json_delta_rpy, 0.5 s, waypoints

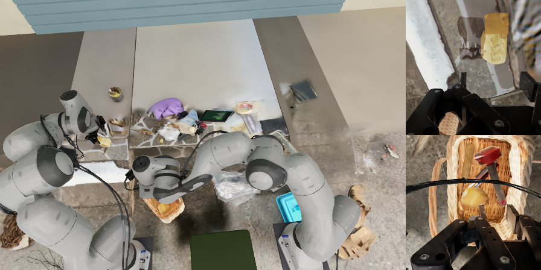R 279 253 209, 1 0 -100, 62 -78 1, 32. L 575 534 282, 0 -1 -100, 95 -32 0, 70. Camera -100 46 1378, 50 -3 -87, -9 -100 -2

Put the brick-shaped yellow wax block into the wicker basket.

{"right": {"position": {"x": -0.7, "y": -52.5, "z": 72.6}, "rotation": {"roll": -0.2, "pitch": 0.7, "yaw": -8.4}, "grip": 0.47}, "left": {"position": {"x": 16.6, "y": 14.8, "z": -49.9}, "rotation": {"roll": 0.4, "pitch": 0.2, "yaw": 0.0}}}
